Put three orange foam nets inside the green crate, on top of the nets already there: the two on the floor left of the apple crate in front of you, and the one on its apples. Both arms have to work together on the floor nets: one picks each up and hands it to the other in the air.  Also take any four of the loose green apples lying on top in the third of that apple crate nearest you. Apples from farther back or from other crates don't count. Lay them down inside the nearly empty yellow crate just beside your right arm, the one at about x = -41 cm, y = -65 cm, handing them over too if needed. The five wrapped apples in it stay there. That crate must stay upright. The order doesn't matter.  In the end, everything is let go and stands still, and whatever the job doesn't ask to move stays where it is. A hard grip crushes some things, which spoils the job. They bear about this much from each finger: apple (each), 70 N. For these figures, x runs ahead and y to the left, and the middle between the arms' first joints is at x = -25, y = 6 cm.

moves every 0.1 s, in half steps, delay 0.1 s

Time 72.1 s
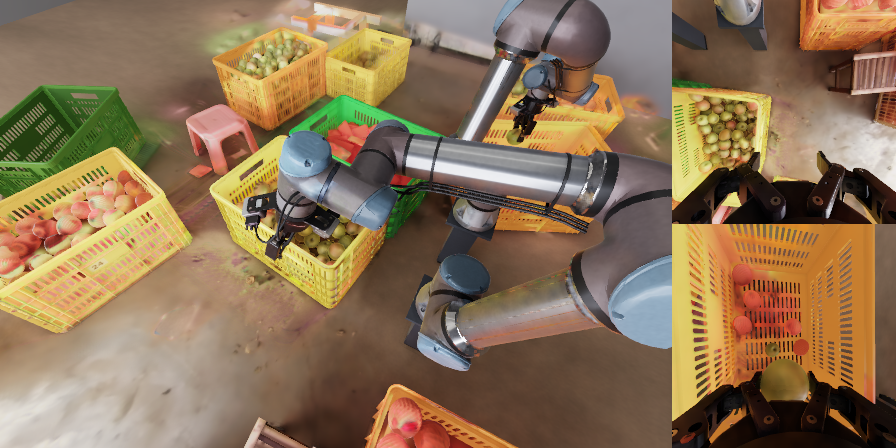C553 R697712522495598482490482402072 L472653349477597512452500412087

R581756502494492502490
R559766497496492502490
R541762494496494502490
R530756494
R517728495
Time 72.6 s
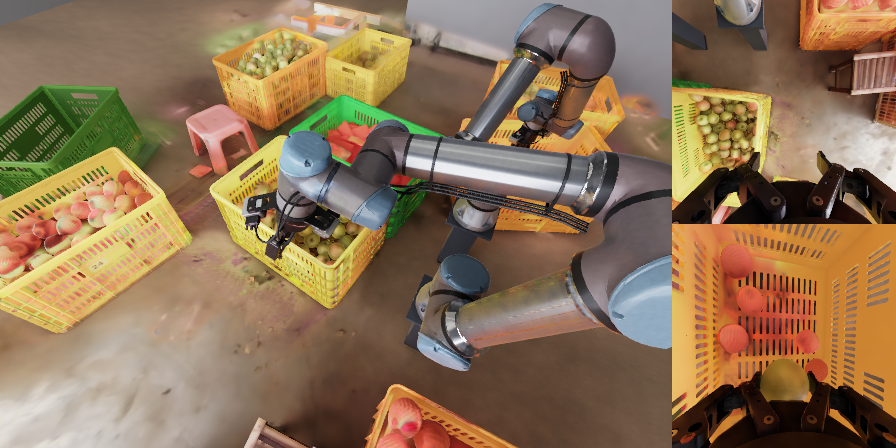C553 R710750523495598479495479402072 L472653349477597512452500412087

R509704496
R506668498
R502638499
R502608499
R500588500
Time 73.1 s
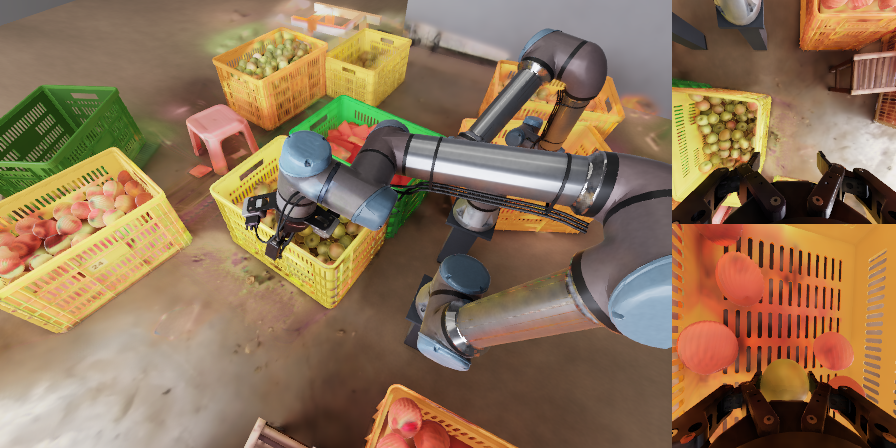C553 R712779523495598479495479402072 L472653349477597512452500412087

R500562500
R500540500
R500522500500498500514
R500510500500498500514
R500506500500498500514
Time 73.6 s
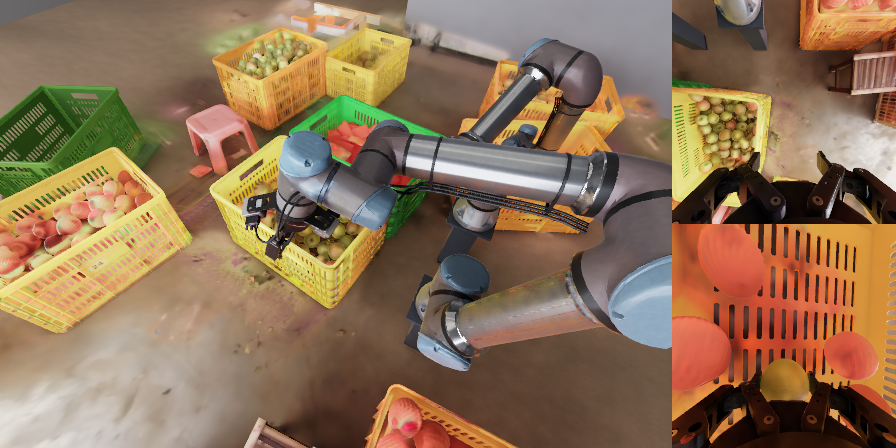C553 R712788523495598479496479402072 L472653349477597512452500412087

R500502500500500500514
R500500500500500500514
hold
hold
hold
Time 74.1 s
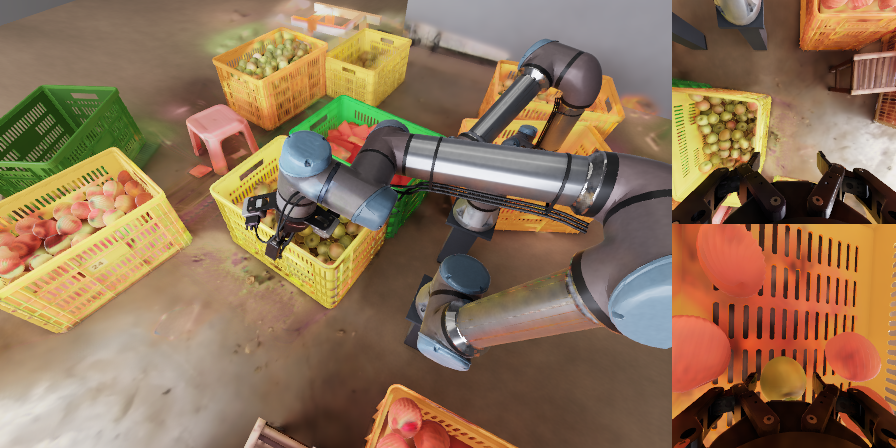C553 R712788523495598479496479402086 L472653349477597512452500412087

R498474501
R496448500
R494402500
R489366500
R483324500
R478292500
R472270501
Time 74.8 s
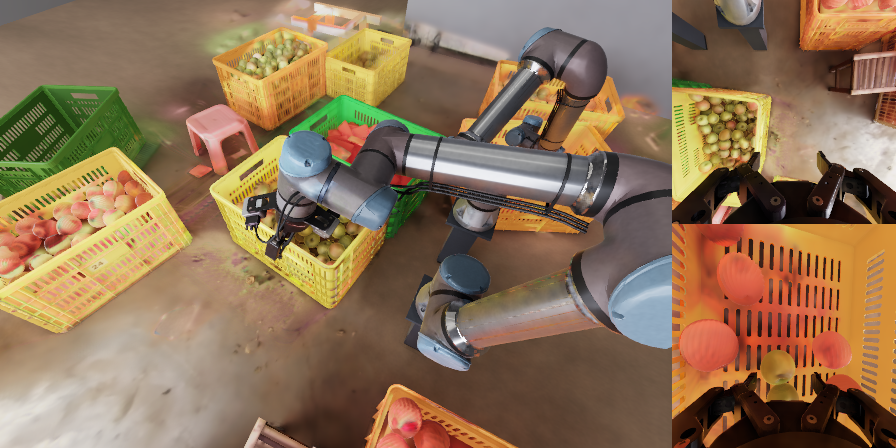C553 R711770523495598479496478402086 L472653349477597512452500412087

R468258500
R457252500501498497500
R447250498
R419262492500496496500
R395272487502494495500
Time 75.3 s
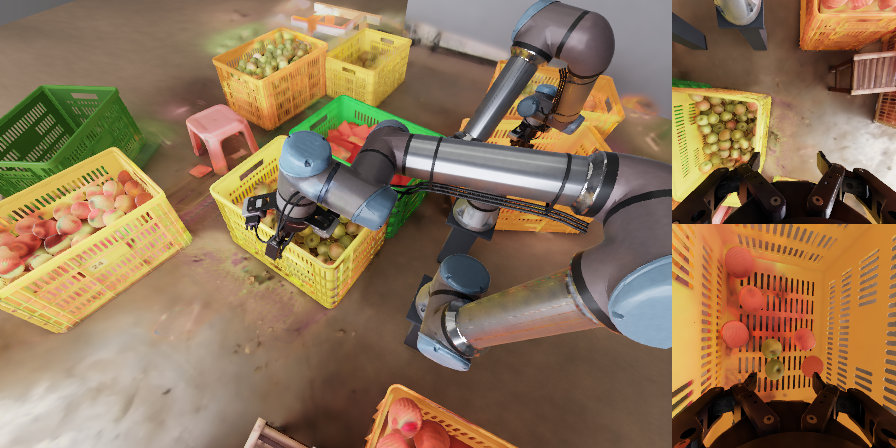C553 R706737523495598479496479402086 L472653349477597512452500412087

R356302477502494495500
R326330470502492495500
R295372463501494493500
R275406458501494493500
R262436452501494493500
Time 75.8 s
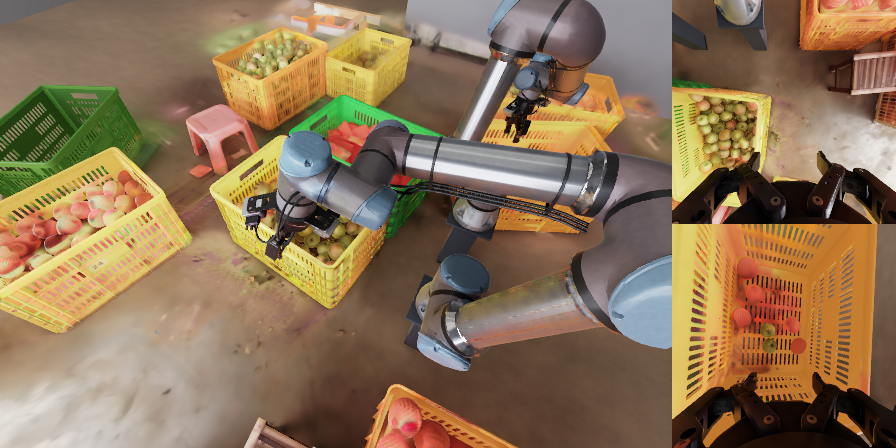C553 R684708520499598480499480402086 L472653349477597512452500412087

R255458449502494495500
R252472444502492495500
R253480439502492495500
R253484430502492495500
R255486423500492494500
